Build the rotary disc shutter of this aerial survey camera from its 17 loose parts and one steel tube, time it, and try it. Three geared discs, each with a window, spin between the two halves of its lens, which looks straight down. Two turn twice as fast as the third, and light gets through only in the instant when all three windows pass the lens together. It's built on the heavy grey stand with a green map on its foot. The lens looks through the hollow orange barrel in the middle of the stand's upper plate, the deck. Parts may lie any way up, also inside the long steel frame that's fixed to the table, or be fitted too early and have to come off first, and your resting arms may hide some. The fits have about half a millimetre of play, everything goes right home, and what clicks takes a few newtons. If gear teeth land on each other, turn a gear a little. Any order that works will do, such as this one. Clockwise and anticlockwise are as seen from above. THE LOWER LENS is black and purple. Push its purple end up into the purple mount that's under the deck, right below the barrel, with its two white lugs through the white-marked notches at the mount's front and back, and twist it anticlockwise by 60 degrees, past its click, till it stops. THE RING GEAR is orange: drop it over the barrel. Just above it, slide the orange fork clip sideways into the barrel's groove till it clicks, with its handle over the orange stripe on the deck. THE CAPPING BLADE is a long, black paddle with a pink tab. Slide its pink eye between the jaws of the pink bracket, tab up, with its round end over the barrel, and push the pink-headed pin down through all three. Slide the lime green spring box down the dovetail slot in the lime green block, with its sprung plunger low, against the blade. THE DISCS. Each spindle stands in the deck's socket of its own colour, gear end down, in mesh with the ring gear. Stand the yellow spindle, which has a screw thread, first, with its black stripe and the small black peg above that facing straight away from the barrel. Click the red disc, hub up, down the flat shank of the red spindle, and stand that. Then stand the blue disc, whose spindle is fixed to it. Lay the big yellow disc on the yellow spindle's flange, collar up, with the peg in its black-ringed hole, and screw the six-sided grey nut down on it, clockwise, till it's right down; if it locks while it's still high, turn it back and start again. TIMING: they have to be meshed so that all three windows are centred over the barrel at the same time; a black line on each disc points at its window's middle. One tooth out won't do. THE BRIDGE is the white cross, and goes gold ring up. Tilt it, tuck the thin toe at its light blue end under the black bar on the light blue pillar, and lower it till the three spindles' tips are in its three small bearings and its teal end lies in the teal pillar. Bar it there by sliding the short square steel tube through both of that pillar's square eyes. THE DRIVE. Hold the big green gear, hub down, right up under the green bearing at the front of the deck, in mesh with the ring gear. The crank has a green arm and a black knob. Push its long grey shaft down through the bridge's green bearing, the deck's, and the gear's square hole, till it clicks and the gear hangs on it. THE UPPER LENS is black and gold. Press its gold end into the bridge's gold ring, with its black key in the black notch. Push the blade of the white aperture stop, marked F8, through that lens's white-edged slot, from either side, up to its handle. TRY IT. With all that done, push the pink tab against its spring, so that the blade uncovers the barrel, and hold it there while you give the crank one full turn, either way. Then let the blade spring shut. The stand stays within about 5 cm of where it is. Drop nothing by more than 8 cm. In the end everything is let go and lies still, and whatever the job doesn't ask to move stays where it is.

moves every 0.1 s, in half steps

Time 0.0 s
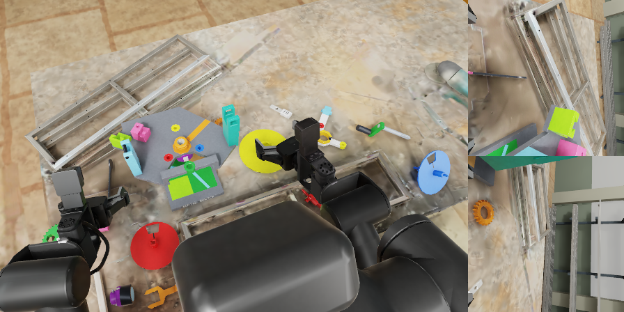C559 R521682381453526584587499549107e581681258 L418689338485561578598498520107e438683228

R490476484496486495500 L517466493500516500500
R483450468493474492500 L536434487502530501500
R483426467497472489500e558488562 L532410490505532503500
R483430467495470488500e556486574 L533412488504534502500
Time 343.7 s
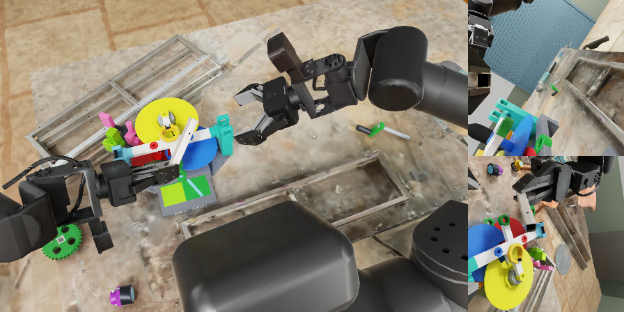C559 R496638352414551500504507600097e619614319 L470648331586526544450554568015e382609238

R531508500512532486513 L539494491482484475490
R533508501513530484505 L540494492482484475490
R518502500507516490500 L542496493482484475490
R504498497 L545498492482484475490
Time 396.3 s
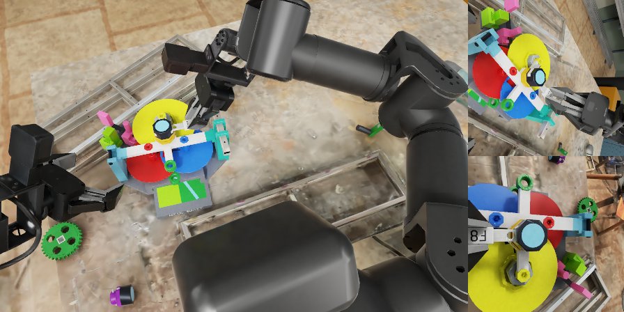C559 R474654363451586486474500597019e575615344 L440639325543558569585499448106e384609213

R503496499501502503490
R499494497
R496492495
R493494501
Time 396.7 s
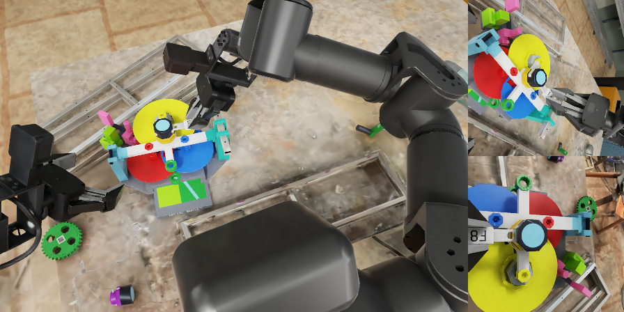C559 R474654363450586487475500597019e575615344 L440639325543558569585499448106e384609213

R493496505
R492500503
R491504500
R493502496
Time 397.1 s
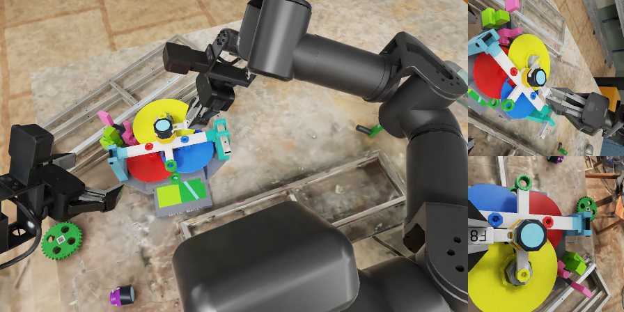C559 R474654363450586487475501597019e575615344 L440639325543558569585499448106e384609213

R493500492
R495496493
R495492497e502486501
R490494497e499486502
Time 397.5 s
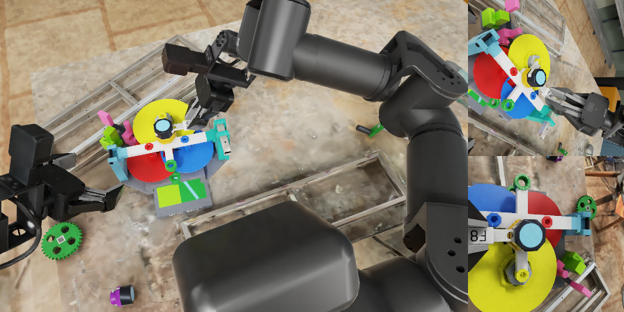C559 R473654363450586487476500597019e575615344 L440639325543558569585499448106e384609213

R488498498
R488498498
R490498497
R492498498
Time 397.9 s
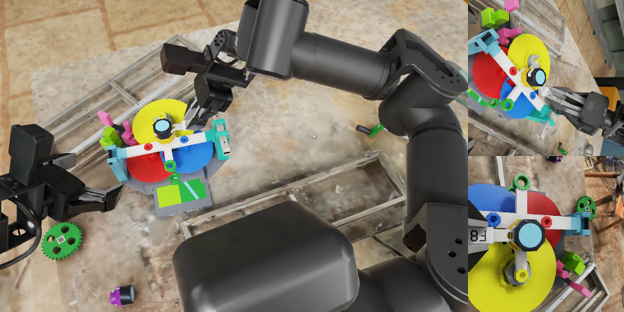C559 R473654362450586487476501597019e574614344 L440639325543558569585499448106e384609213

R492498498
R492498498
R492498498
R492498498
R492498498
R492498498
R492498498
R492498498
R492498498
R492498498
R490498497
R487498495503498504490
R488498496
R490498497
R490498497
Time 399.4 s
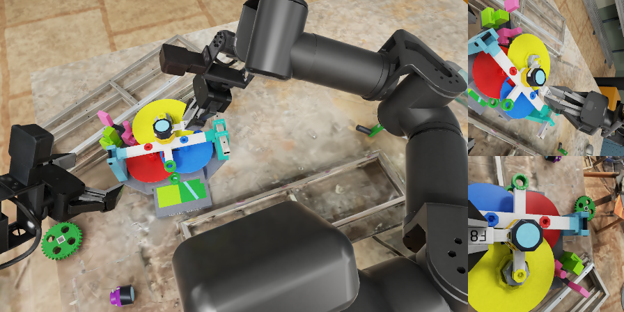C559 R472654362450585487476500597019e574614344 L440639325543558569585499448106e384609213

R492498498
R492498498
R492498498
R492498498
R492498498
R492498498
R492498498
R492498498
R492498498
R493496496
R493496496
R495498497
R495498497
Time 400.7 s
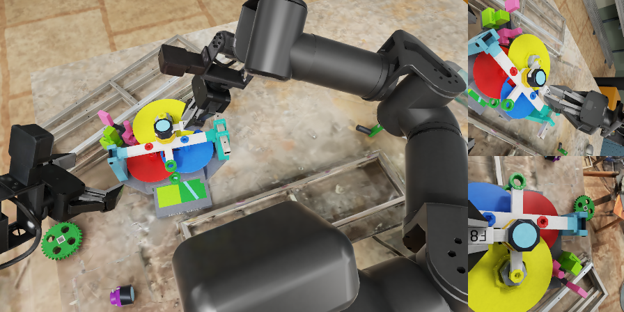C559 R472654362449585488475499597019e574614345 L440639325543558569585499448106e384609213

R496498498
hold
hold
hold
hold
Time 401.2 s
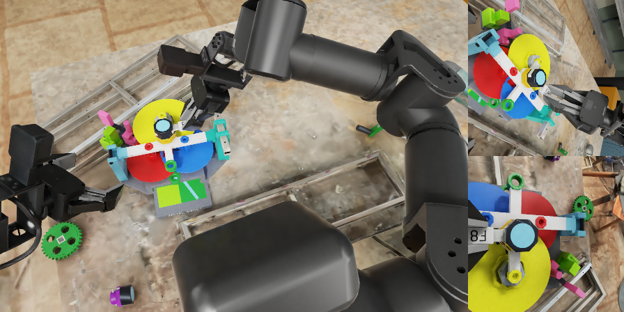C559 R471654362449585488475499597019e573614345 L440639325543558569585499448106e384609213

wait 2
R496500498497502501490
R492502498
R489502499496502503490
R489502499
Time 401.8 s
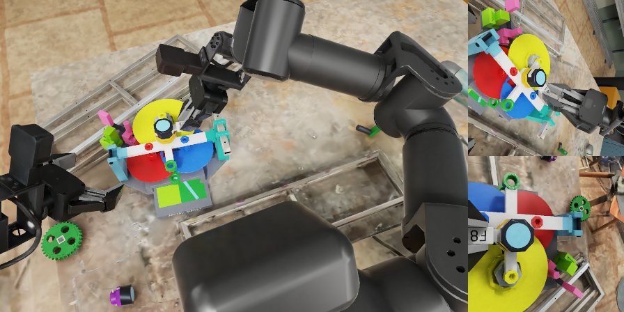C559 R470654362448584487476500597019e573615345 L440639325543558569585499448106e384609213

R489502499496502503490
R488502498
R494502499
hold
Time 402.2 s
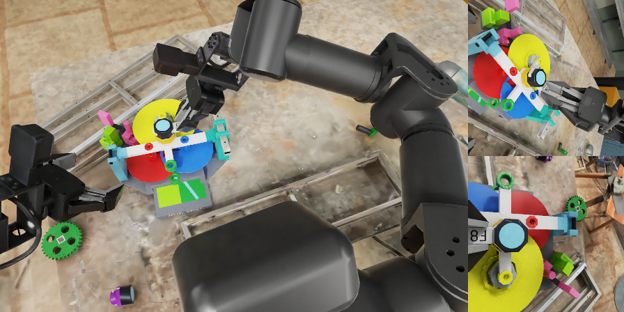C559 R468654361447583486476501597019e571616345 L440639325543558569585499448106e384609213

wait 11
R497502501
R496502500
R496500500
R496500500
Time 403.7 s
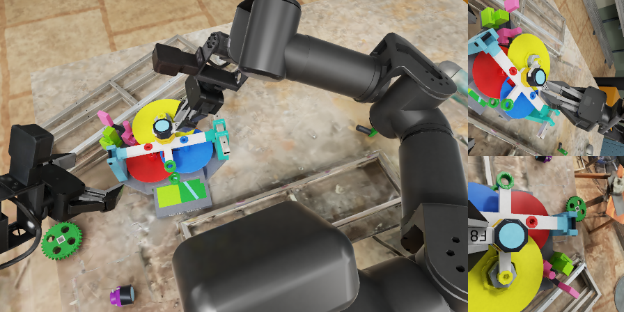C559 R468654361447583486476501597019e571616345 L440639325543558569585499448106e384609213

hold
hold
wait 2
R497500501500500500516
R497500501500500500516
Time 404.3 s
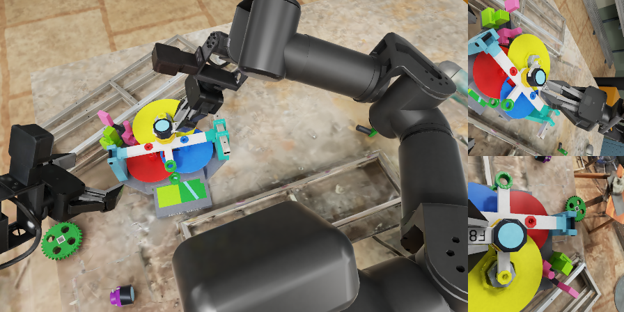C559 R467654361446583486476501597026e571616345 L440639325543558569585499448106e384609213

R497500501500500500513
R504504505
R504504502
R504502502
hold
R514484503
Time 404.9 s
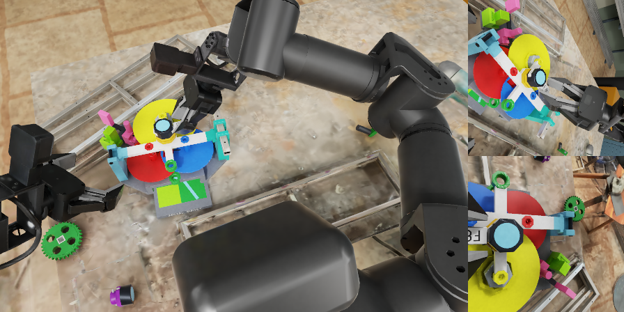C559 R467653361446583486476501597034e571615345 L440639325543558569585499448106e384609213

R526464507
R528452510
R527450509
R545478514504504497500
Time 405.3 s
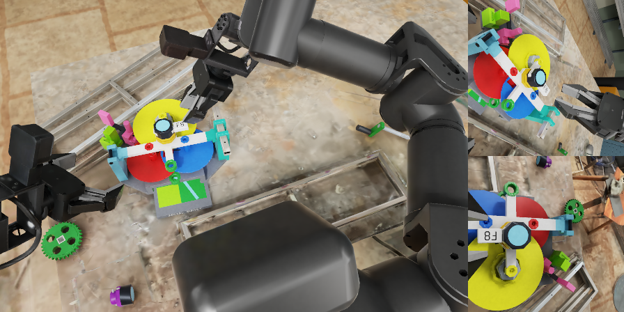C559 R473645363447583486476501597034e575611344 L440639325543558569585499448106e384609213

R562502519505510494500
R569516520505512491500
R567520519505508491505
R567524519504508493505
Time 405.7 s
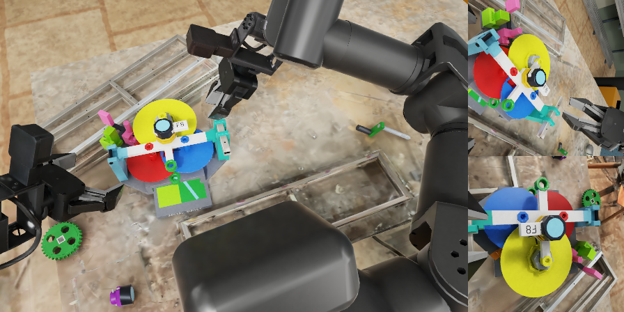C559 R487648367451587493484499599036e585610342 L440639325543558569585499448106e384609213

R565526518504508493500
R565526518505506496500e553494480
R565528518503506495500e552494478
R566526521504508493500
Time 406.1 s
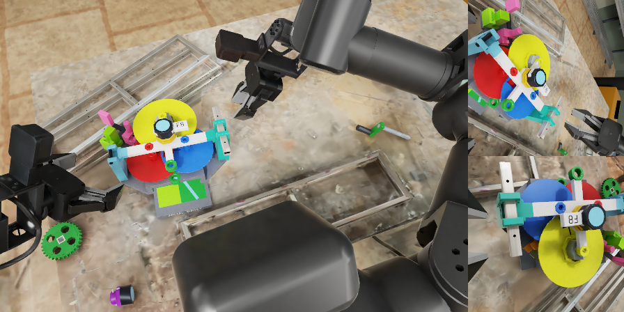C559 R501653372454589498489497599038e596610338 L440639325543558569585499448106e384609213

R563528517503506495500
R564530515503506495500
R564532515503506495500
R562532514503504495505
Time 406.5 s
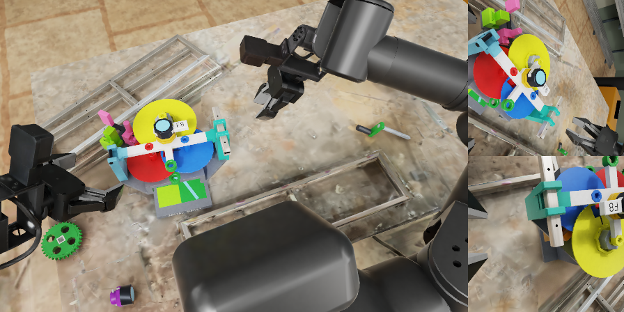C559 R513659376457590502493495600039e604610333 L440639325543558569585499448106e384609213

R564532515503506495505
R564532515502506496500
R563532517502504496500
R564534515501506494500
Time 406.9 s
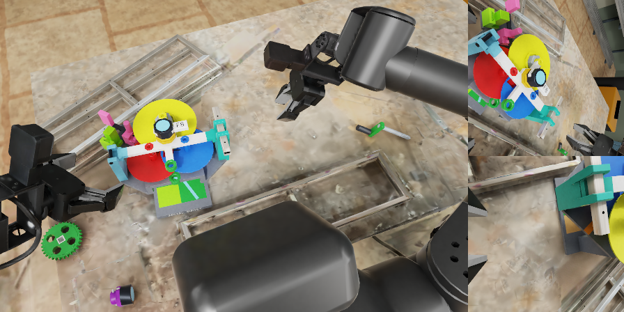C559 R527665380460592506497492600043e612611327 L440639325543558569585499448106e384609213

R562534514501506494500
R564534515500504491500
R566536516497504489500
R563534517497504489500
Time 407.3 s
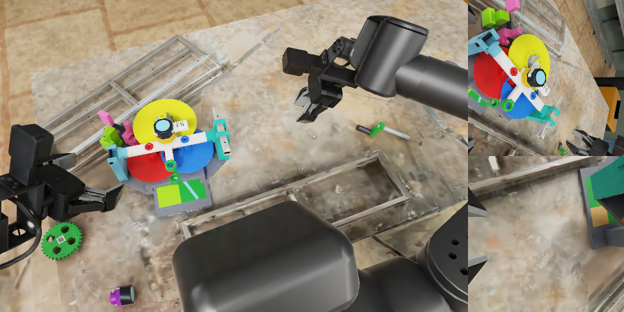C559 R538670383465594507499493600043e616611323 L440639325543558569585499448106e384609213

R563534517498504487500
R564534515498504487500
R564534515497504489500
R564534515497504489506
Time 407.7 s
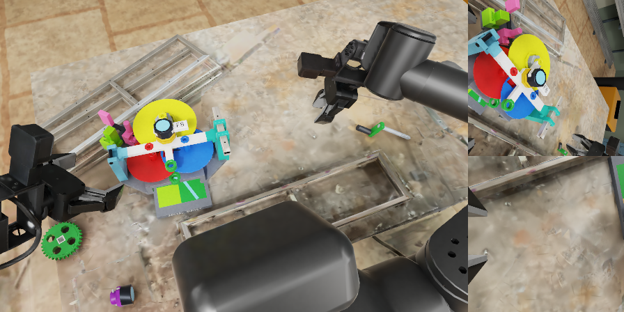C559 R553677387474596506502494600043e619612321 L440639325543558569585499448106e384609213

R564536515498504487506
R564536515498502487500
R564534515495502488500
R566534516495504488500
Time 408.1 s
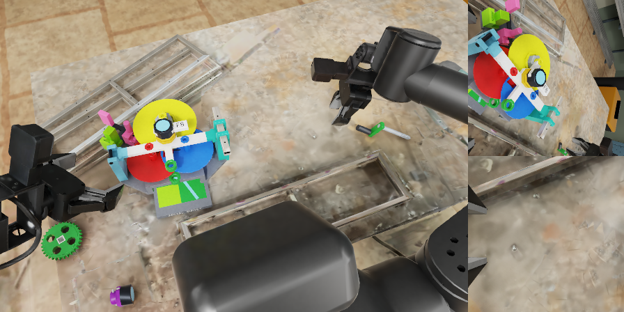C559 R566684391483598505503496600048e620613319 L440639325543558569585499448106e384609213

R563534517498504487500e502516496
R564536515498504487500e501518498
R562536514496504487500
R562534514496504487500
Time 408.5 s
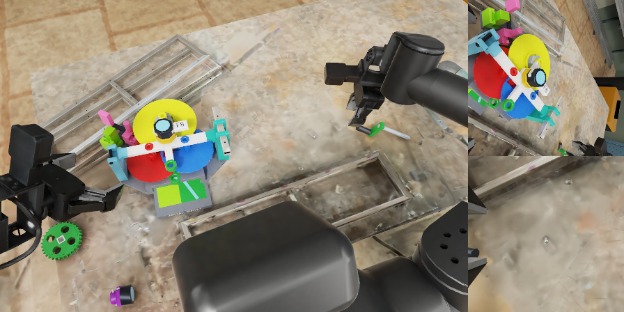C559 R579690395493600504506497600048e619615319 L440639325543558569585499448106e384609213

R560534515498504487500
R564536515497504485500
R559532513496504487500
R535522507497502492500
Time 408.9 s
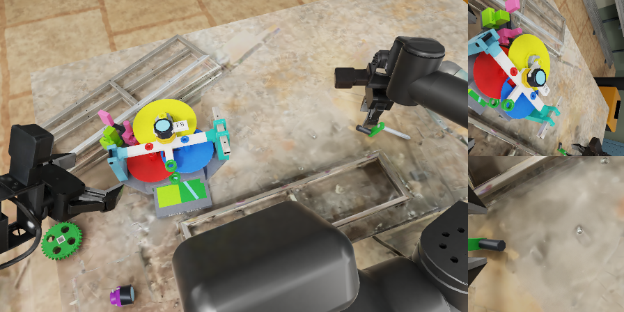C559 R591696398502600502508498600048e618617321 L440639325543558569585499448106e384609213

R529518506497502492500
R528518508497502492500
R529516506497502492500
R525514504498500495500
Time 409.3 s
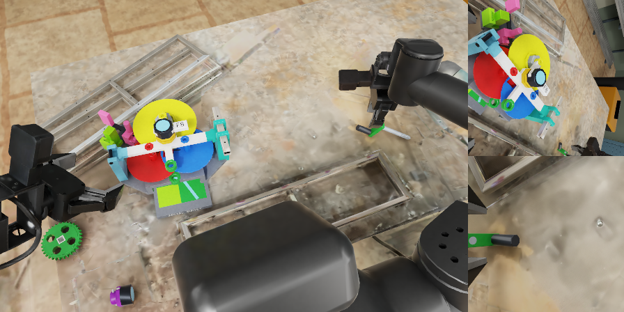C559 R597699400507600501510498600048e617618322 L440639325543558569585499448106e384609213

R519512503498500495500
R514510503
R510510503497500496500
R512508502
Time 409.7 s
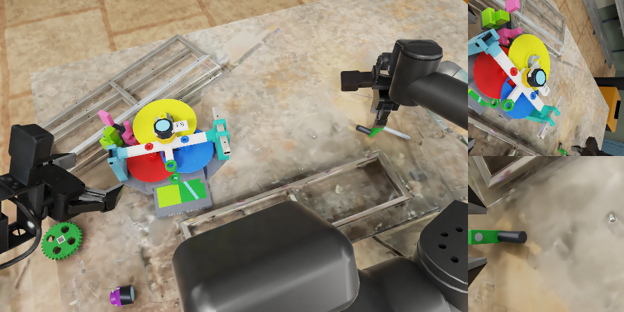C559 R600701401510600500510499599048e616619323 L440639325543558569585499448106e384609213

R512508502499500497500
R513508500500502496500
R507508499
R502504501
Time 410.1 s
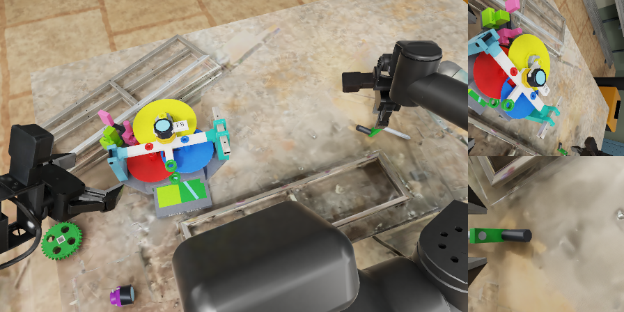C559 R602702401512599500511499599048e615619323 L440639325543558569585499448106e384609213

R500502500
hold
hold
R501522498498498499492
R503536499496498498492
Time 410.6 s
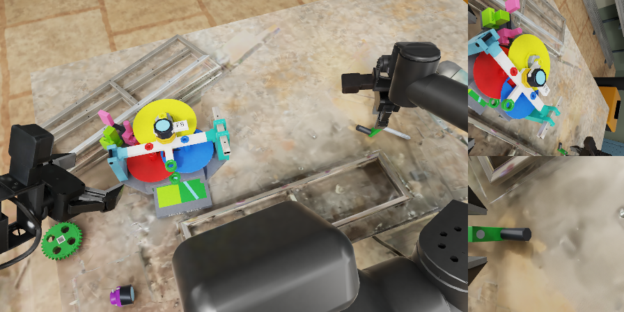C559 R602703401512599500511499599046e615619323 L440639325543558569585499448106e384609213

R502530496496498498494
R504524497
R503524499
R502522496
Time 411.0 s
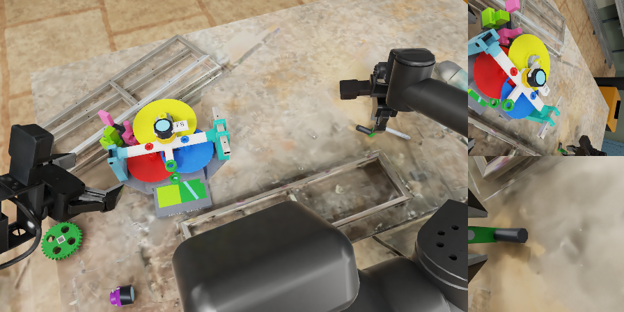C559 R603709401513599499510500599041e613622325 L440639325543558569585499448106e384609213

R501518498
R501516498
R501516498
R501516498
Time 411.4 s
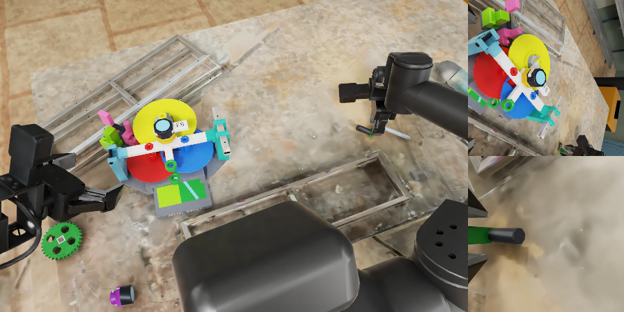C559 R603712401513599499510500600041e613623325 L440639325543558569585499448106e384609213

R501512498
R501510498
R500510500
R500508500500500500460
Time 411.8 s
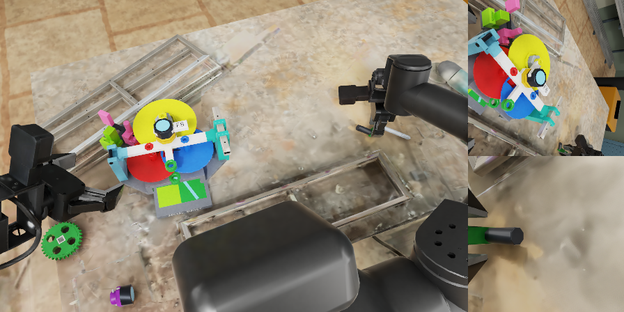C559 R603714401513599499510500600034e612623325 L440639325543558569585499448106e384609213

R498504499500500500460
R498502499500500500473
R498502499499500502481
R498502499499500502481
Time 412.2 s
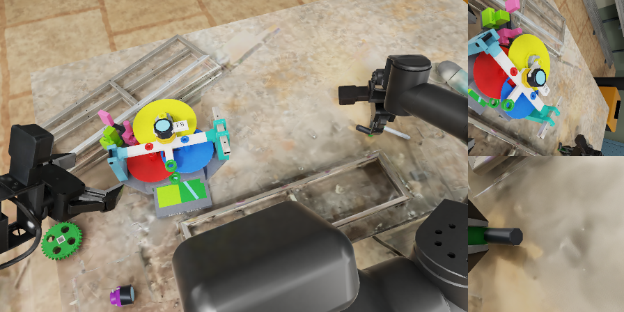C559 R603714401513599499510500599020e612623325 L440639325543558569585499448106e384609213

R499502497500500500481
R499502497
hold
hold
